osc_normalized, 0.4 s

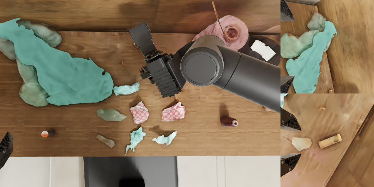R 450 -81 45, 28 1 -96, 47 -87 13, 51. L 270 341 208, 79 -20 -58, -26 -96 -4, 108. Camera 306 -3 708, 7 -4 -100, -1 -100 4

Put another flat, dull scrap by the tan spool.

[-0.407, 0.312, 0.093, -0.058, 0.182, 0.627, -0.34, 0.000, 0.000, 0.000, 0.000, 0.000, 0.000, -1.00]
